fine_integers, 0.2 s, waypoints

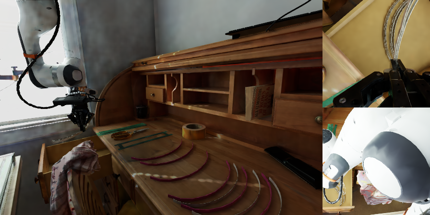R 346 291 61, -1 1 -100, -75 66 1, 6. Camera 195 -562 316, 60 77 -20, 79 -62 -4
34610,29129,6067,12930,-28582,-124,562

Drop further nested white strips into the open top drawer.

33999,29192,1755,13189,-28528,18,36
